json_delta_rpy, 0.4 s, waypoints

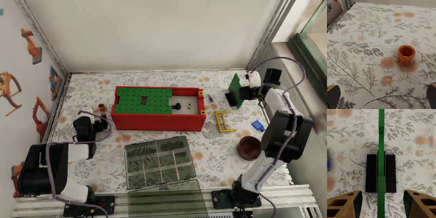R 470 -432 125, 64 9 -77, 14 -99 0, 44. L 386 339 65, 88 19 -43, 20 -98 -1, 93. Camera -102 16 879, 54 -3 -84, -5 -100 1

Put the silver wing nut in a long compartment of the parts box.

{"right": {"position": {"x": -2.9, "y": 0.5, "z": -1.4}, "rotation": {"roll": 0.0, "pitch": 0.5, "yaw": 0.0}, "grip": 0.54}, "left": {"position": {"x": 0.0, "y": 0.0, "z": 0.1}, "rotation": {"roll": 0.1, "pitch": -0.1, "yaw": 0.0}}}
